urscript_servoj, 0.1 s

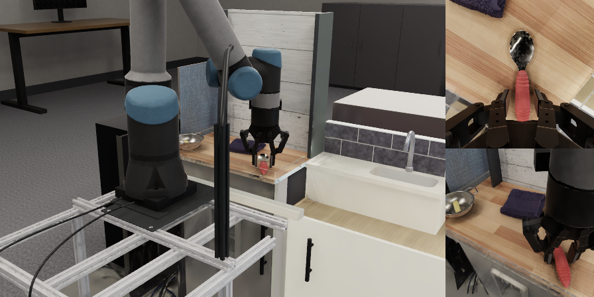R joints -221 -87 149 -151 -90 -73, 319 -98 24, 0 1 -100, 53 -85 -1, 34. Camera -753 -760 482, 76 57 -32, 60 -80 0
servoj([-3.8546, -1.5271, 2.5959, -2.6332, -1.5673, -1.2705])
rq_move(153)

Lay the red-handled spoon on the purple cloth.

rq_move(255)
